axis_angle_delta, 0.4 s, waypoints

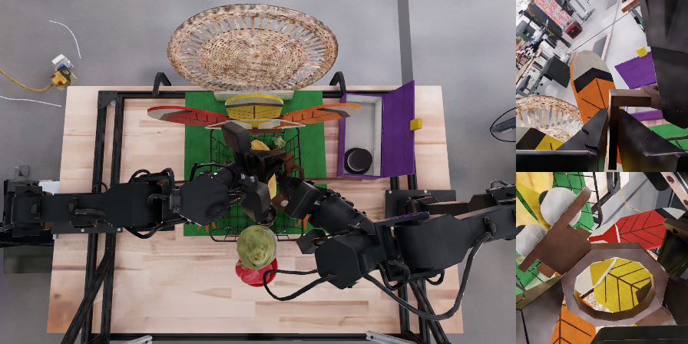R 49 -71 381, 58 61 -54, 11 60 79, 64. L 95 -45 404, 47 -82 -32, -73 -16 -67, 5. Camera -2 -3 920, 13 -1 -99, 0 -100 1

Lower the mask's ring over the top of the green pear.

right position: 0.0 0.0 0.0; rotation: 0.57 0.07 0.82 0.3; gripper: 8.0
left position: 0.0 0.1 0.1; rotation: -0.48 0.04 0.88 0.3; gripper: 0.0
